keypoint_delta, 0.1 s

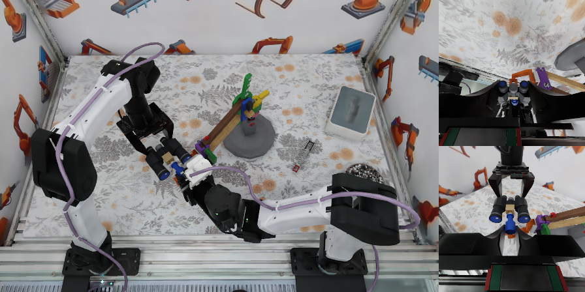R -88 783 368, -63 10 77, 77 -4 64, 24. L -164 796 458, 9 99 -6, 78 -4 62, 65. Camera 948, 1 87 50, 100 -1 0

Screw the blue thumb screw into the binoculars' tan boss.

R495504500519498516483499486 L502500500466502478529499527
